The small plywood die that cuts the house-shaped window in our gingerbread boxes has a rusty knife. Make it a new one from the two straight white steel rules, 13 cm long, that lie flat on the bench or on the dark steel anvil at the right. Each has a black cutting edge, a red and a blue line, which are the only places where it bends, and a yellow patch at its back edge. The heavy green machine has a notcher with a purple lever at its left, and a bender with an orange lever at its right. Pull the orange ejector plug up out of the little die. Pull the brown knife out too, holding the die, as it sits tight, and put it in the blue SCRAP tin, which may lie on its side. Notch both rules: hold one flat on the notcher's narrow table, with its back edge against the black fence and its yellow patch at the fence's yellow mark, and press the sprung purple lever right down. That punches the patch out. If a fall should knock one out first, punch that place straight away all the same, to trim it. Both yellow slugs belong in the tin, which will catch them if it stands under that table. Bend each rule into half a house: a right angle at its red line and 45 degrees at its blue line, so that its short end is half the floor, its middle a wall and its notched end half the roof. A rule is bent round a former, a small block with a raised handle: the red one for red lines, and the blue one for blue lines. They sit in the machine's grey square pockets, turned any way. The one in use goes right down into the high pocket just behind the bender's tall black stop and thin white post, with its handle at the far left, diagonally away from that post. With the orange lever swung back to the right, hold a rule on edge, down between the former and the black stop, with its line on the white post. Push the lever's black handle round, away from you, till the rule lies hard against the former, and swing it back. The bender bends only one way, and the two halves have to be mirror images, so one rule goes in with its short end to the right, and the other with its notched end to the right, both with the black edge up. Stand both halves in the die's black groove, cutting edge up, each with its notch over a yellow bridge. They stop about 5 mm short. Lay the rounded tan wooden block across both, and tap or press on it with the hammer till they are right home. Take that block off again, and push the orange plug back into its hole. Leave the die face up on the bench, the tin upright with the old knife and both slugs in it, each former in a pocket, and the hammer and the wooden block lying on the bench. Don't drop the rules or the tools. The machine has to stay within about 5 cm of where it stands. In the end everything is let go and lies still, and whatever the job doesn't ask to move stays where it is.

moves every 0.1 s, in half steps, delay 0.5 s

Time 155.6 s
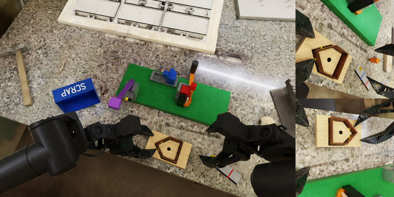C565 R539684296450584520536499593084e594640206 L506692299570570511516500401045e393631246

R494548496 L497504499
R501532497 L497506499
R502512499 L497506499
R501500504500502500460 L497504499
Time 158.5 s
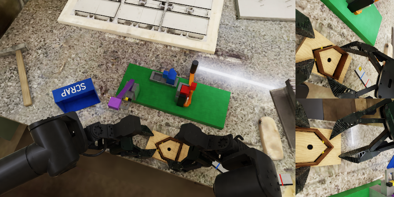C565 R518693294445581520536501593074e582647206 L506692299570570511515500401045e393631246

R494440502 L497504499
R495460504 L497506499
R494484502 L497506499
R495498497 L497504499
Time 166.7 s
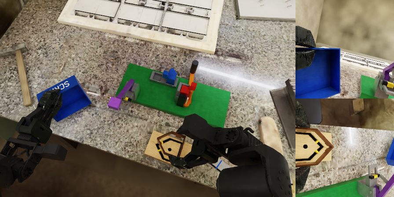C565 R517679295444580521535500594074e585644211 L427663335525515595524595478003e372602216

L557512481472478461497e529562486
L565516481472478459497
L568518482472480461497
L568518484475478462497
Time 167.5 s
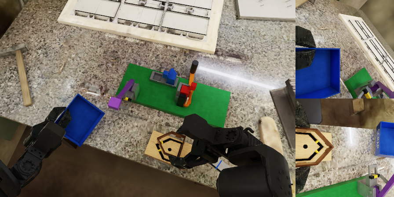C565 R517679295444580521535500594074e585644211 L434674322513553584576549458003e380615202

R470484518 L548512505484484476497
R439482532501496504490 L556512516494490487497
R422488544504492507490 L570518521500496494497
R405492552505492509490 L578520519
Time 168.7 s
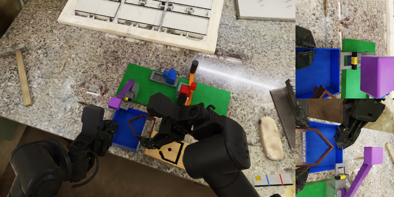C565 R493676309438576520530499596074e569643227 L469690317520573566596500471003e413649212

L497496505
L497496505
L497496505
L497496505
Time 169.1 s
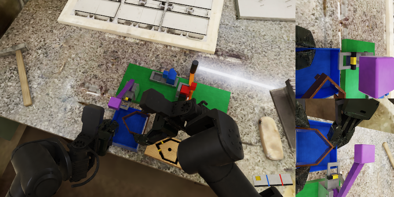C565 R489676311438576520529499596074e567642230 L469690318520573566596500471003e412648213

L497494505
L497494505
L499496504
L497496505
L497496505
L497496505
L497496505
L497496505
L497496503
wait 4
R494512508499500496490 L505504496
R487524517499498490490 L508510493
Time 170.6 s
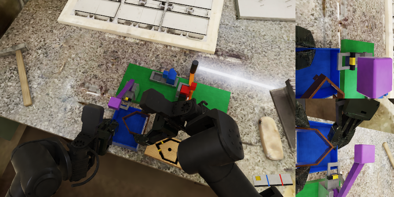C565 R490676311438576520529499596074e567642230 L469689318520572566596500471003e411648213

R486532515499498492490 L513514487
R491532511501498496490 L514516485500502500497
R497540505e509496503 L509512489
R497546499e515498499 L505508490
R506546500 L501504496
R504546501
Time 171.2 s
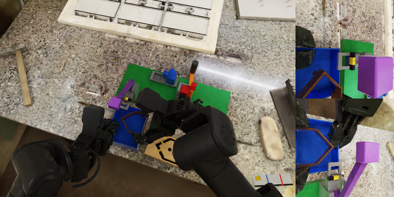C565 R488679312441578519528499596074e566641232 L470690318520572567596500472003e411648212

R499530496
R499514496
R504508501499502498514
R504506501499502498508
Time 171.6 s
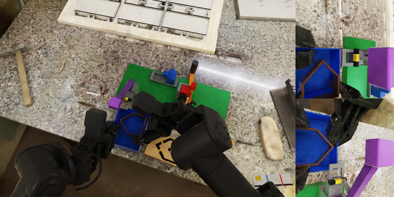C565 R487687313441579519528498596074e566640233 L471691317520572567596500471003e411647211

R503506501499502498507
R506504504
R506504504
R506504504
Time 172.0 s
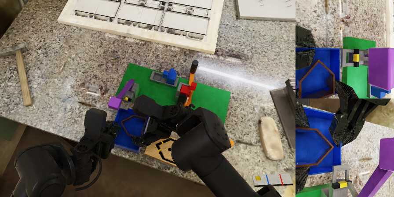C565 R487691313441579518527498596074e566641232 L471691317520572567596500471003e411647211

R506504504
R506504504
R506504504
R506504504
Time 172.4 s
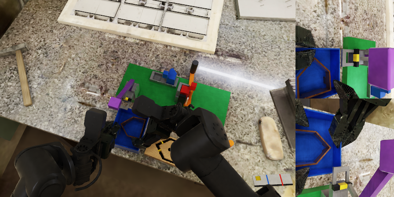C565 R487691313441579518527499596081e567641232 L471691317520572567596500471003e411647211

R506504504
R506504504
R506504504
R506504504
R506504504
R506504504
R506504504
R506504504
R506504504
R506504504
R506504504e523486512
R506504504e544470526
R512502505e554458535
R515500506e552454536
R515500506e547450535
R513500506e543446536
R511500509e532456527
R511500509
R509500508
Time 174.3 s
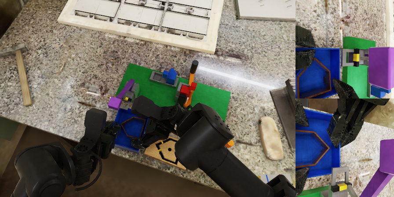C565 R486691312441579518528500596081e573635237 L471691317520572567596500471003e411647211

R509500508
R507500508
R507500508
R507500508
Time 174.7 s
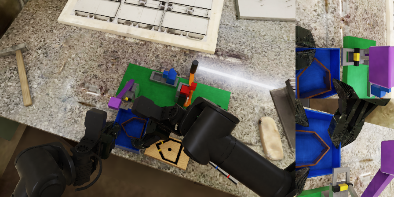C565 R486691312441579517528499596081e580627243 L471691316520572567596500471003e411647211

R507500508
R507500508
R506500506
R506500506
R506502506
R506502506
R506500506
R513474506
R518448505
R523428513503506503495
R524430515504510505495
R544422532504518505487 L494498513502500499497
R558408542502524508489 L485496524503502501497
R571406557505528509491 L474496536503502501497
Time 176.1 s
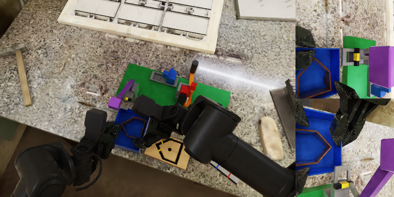C565 R489689313443580518528498596081e581626243 L471691316520572567596500471003e411647211

R575414564505528509500 L469494546503502501497
R584440570502530508491 L467496547
R588456576504530507492 L469496546503502501497
R594480581502530508488e520486496 L473498538
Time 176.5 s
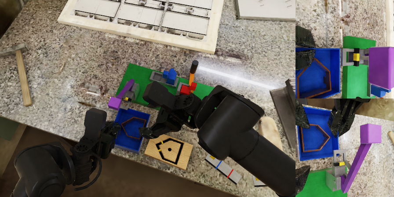C565 R496674318443578526538497592073e585623243 L471692317521572567595500470003e410647212

R592492583503528510491e516486499 L475500533
R597498586502530508491 L483500520
R595500585504530507495 L489500512
R580504579504528507500 L492500507
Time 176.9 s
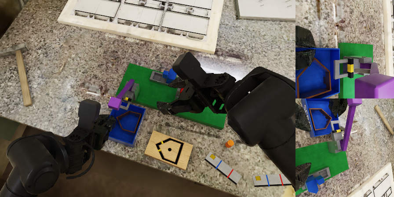C565 R513660332447575540557496582064e589620243 L466691324523571566594500467003e407646216

R569510570502528508500 L492500507
R543518553502520508500 L492500507
R523526539502512506500 L492500507
R503542522499510504500 L492500507
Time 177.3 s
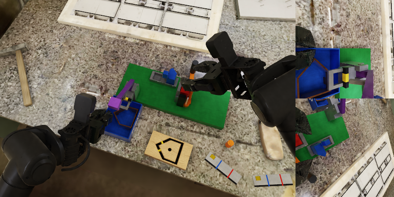C565 R533658349454571553573497568053e591618243 L464691328523571566594500466003e405645219

R492554513499510504500 L494500506
R484536501499504504500 L495500504
R488518495 L497500503
R491500499 L496500501
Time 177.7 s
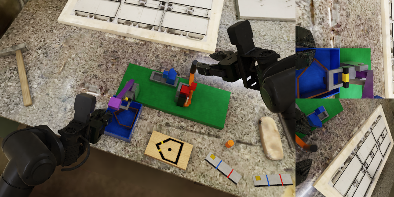C565 R547661364462568563585498553051e588619244 L464691328523571566594500467003e405645220

R491498499 L496500501
R491498499
R491500499
R493500498
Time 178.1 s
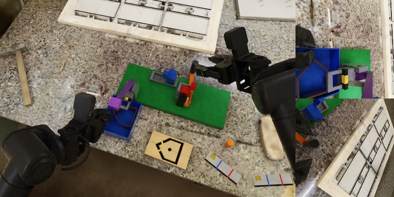C565 R547668366464567565587499549051e585621245 L463691328523571567594500467003e405645220

R493500498
R493500498
R491500499
R491500499
R493500498
R493500498
R493500498
R493500498
R487518506501500502491 L500500500500500500517
R480538515501500502491 L500500500500500500517
R477552514498500501491 L504500499499500498515
R475554512498498501495 L508500498499502498506
R484532507 L501482485
R492514501 L496462474
R498500501500500500460e509488503 L493450471
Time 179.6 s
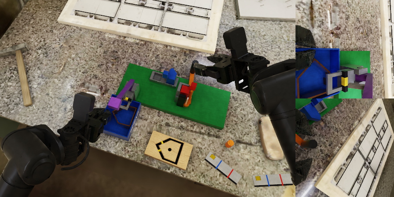C565 R546669367464566565587499549047e584621245 L462691329522571567595502468009e405645220

R498500501500500500460e510488505 L493452473
R507500502501500497470 L498472482
R500500500499500498479 L504488492
R500500500499500498479 L509498495
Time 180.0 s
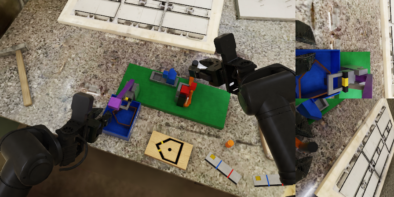C565 R543677369463567565587500549041e580622247 L461689327522571567595502468019e404645219

R500500500499500498479 L510498497
L510498497
L510498497
L510498497
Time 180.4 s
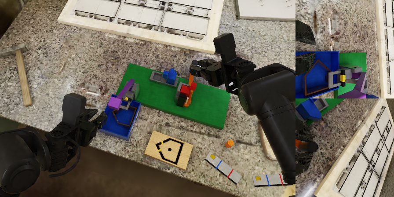C565 R542677369463566565587500549022e581621247 L459682324522571567595502468019e404644216

L510498497
L510498497
L506498498
L504500499
L504500499
hold
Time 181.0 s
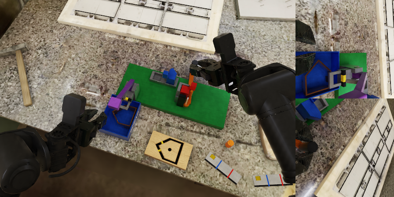C565 R542677369464567565587500549022e581621247 L459683323522571567595502468019e404644216

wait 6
R528500489 L496472506498510501500
R555500480 L490446509499520503500
R572500464 L473404532502526508509
R573500453 L471388533501532508509e430436607
R567500442 L467374548504534507510e411402613
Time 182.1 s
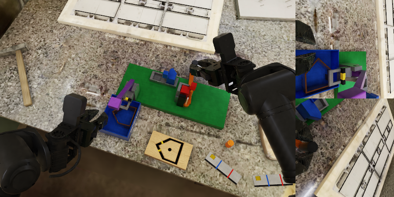C565 R542677369464567565587500549022e582621247 L460682323522571567594501467019e404644217

R561500434 L462382546501534510506
R552500426 L488400540501536508500
R544500421 L507414540502534508500e439360572
R529500415 L538442532499536509506e451350569
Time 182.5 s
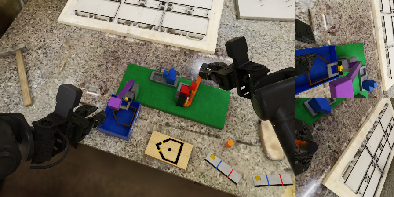C565 R553677365464567565587499549022e588622242 L460671323533574559587500451023e399640228

R521500411 L552464531497536511506
R508500409 L574480535499536509509
R497500408 L597484538501536508507e564486601
R484500411 L616488534498538507508
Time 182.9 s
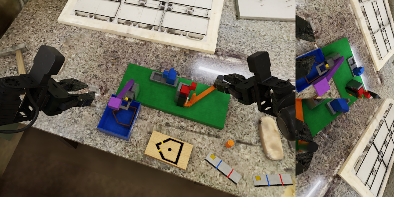C565 R565677352465567565587499549022e600624229 L458650330545575548571503429030e385620248

R475500411 L622488534497540505506
R466500421 L619494531499540504500
R463500432 L614500528500538506500
R477500461 L612514520498538507500
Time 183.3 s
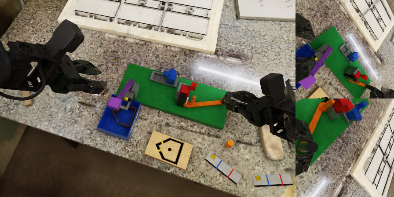C565 R569677335465567565587499548022e608625213 L470644335551579534550505414038e384600263

R489500485 L611522517496540508500
R497500497 L604538510496538508500
L601544507498538507500
L596554498496536508500
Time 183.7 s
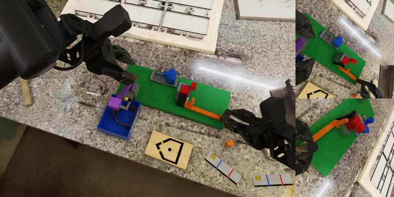C565 R564677319465567565587499548022e611625200 L494644341555582517523505403044e401600281

L594558497497536509500
L577550496498530507500
L561540499497522505500e585514504
L528522503499510503500e546512500
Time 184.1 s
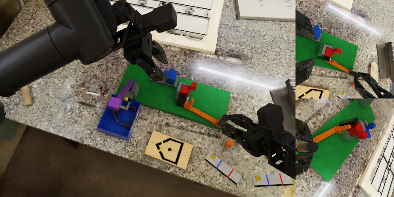C565 R562677316464567565587499549022e612625197 L517649343554584500495503400045e420596292

L510510499
L497500505
L496500506
L497500505
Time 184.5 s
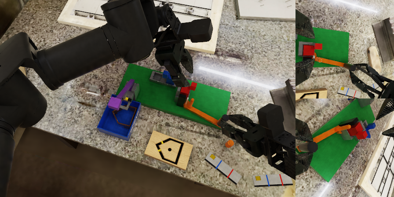C565 R562677316464567565587499549022e612625197 L534659341548586486470501404045e439597296

L497500505
L497500505
L497500503
L497500503
L497500503
L497500503
L497500503
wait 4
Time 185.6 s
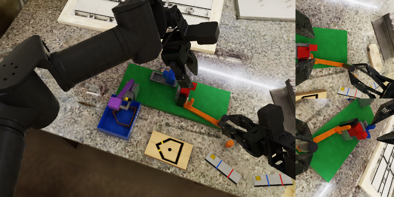C565 R562677316464567565587500549022e612625197 L537661341547587484468500405045e444598296

L506522500500502500484
L513544500500502500484
L510554497498502501487
L503550495498500501495
L500528500
L499512498
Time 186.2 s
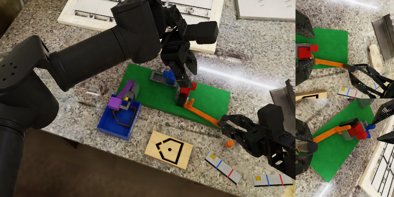C565 R562677316464567565587500549022e612625197 L537661341547587484468500405043e444598296

L502502499501502502470
L500502500501502502470
L502502499501500502479
L500502500500500500484
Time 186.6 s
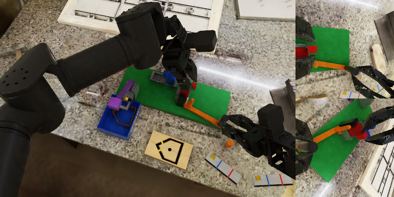C565 R562677316464567565587500549022e612625197 L538669341548586483467500406029e446601295

L500502500500500500484
L500500500500500500484
hold
hold
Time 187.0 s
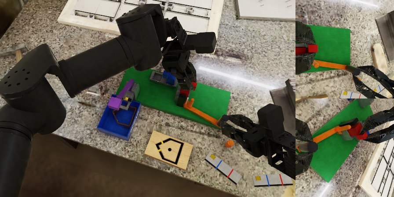C565 R562677316464567565587500549022e612625197 L538670341547586483467500406016e446602295

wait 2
L500486500
L500470500
L502454499
L503444501
L503426501
L501410502
L499422511501492491490
L496442514499484484490
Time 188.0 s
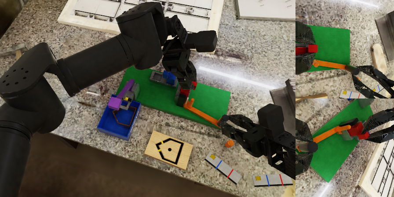C565 R562677316464567565587500549022e612625197 L538667341547587483467499405016e446600295

L482464521495476478490
L473470526494472475490
L471480528498466475490
L476486525502464480490e446554476
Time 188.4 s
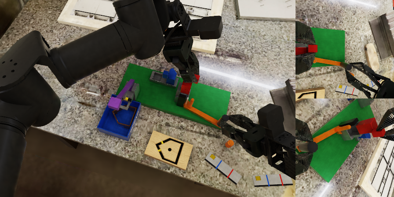C565 R562677316464567565587500549022e612625197 L538654341548586483468499405016e444596296

L478492518502466480490e455558471
L477490520503466478490
L467494528502464480490
L469494527502464480490
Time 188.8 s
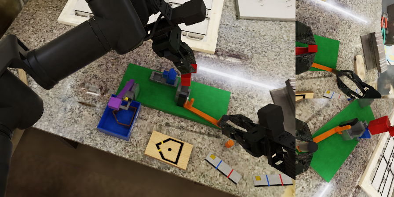C565 R562677316464567565587500549022e612625197 L534648346562578491486500401016e434599295

L471494526502464480490
L469496527502466480490
L469494527502468487490
L469496527499468492490
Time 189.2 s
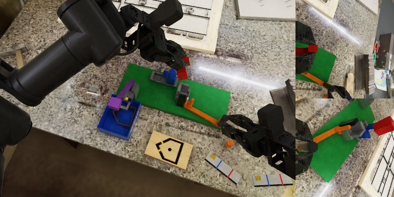C565 R562677316464567565587500549022e612625197 L529647351572569511513502401016e424609289

L473490528497466499490e532534488
L472490530493464504490e551526500
L474486531492464507490
L474486531494464506490
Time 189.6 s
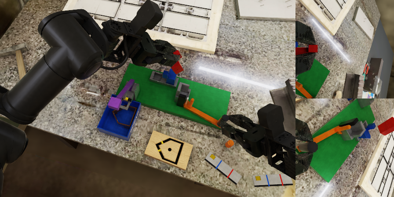C565 R562677316464567565587500549022e612625197 L522647358574560531538501408016e419619282

L481490527492464507490
L487498523490464508490
L495508516485468507490
L487516519480466509490
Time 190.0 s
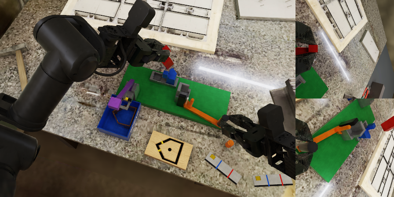C565 R562677316464567565587500549022e612625197 L514648364561564547561500421016e425625280

L494524513476468510490
L504528505476470510490
L509530501478472509490
L510528499479472507490
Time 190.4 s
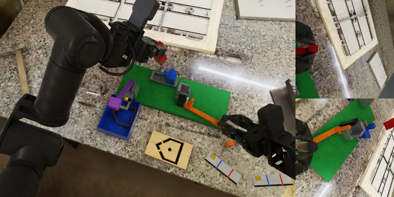C565 R562677316464567565587500549022e612625197 L509649368543571556579500439016e438626282

L512538498488484502490e504492505
L512552498495496497490e466506500
L490566503
L496566501
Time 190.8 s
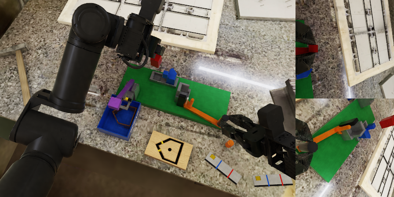C565 R562677316464567565587500549022e612625197 L506656370523583552591501459016e448621286

L504534499
L502510499e487502500
L503494503e490496503
L499492504
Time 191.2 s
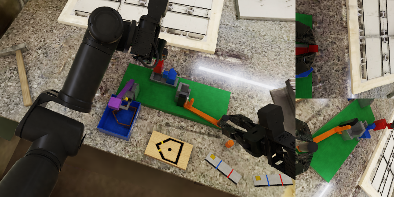C565 R562677316464567565587500549022e612625197 L508665370517587547595499468016e451620286

L501492504
L503492503
L503494503
L503494503
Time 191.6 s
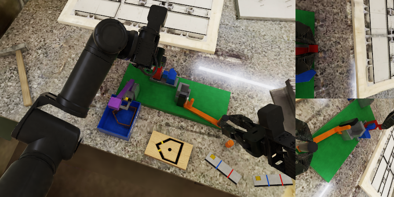C565 R562677316464567565587500549022e612625197 L507672369516587546595499468016e448622285

L503494503
L503494503
L503494503
L503494503
L501496504
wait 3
L499502498
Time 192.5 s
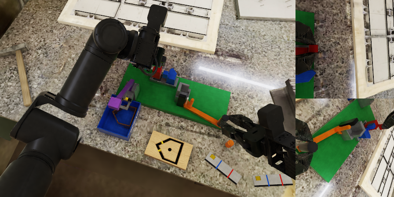C565 R562677316464567565587500549022e612625197 L507672369516587547595500468016e447622285

L500506494496500501490
L500510494
L503512495e482488508
L504508494e478486509
L494512500
L496510501
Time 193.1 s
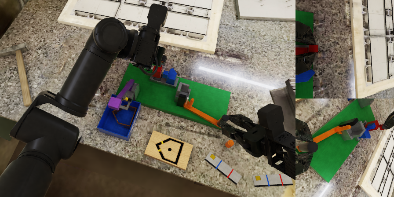C565 R562677316464567565587500549022e612625197 L507672369516587547595500468016e447621286

L500508500
L499506498
L499504498e493494504
Le493492504
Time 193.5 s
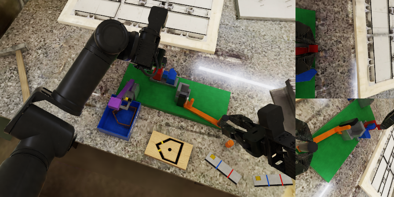C565 R562677316464567565587500549022e612625197 L508674368516588545595499468016e445620287

hold
hold
hold
hold
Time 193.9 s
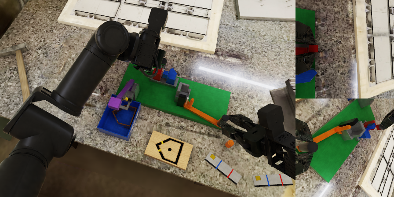C565 R562677316464567565587500549022e612625197 L508675369516588546595499468016e444620287

L500508500
L500514500
L497512499
L497506499
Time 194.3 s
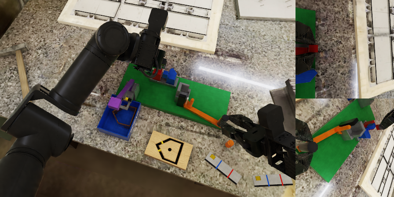C565 R562677316464567565587500549022e612625197 L508675369516588546595500468016e443620287

L500502500498500501514
L500502500498500501514
L500502500500500500512
L501508496498500501505
L500508494
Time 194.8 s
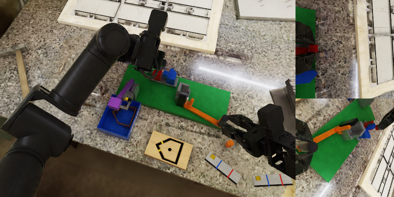C565 R562677316464567565587500549022e612625197 L508676369516587546595500467016e443620287

L501508496
L501506496
L501506496
L501506496
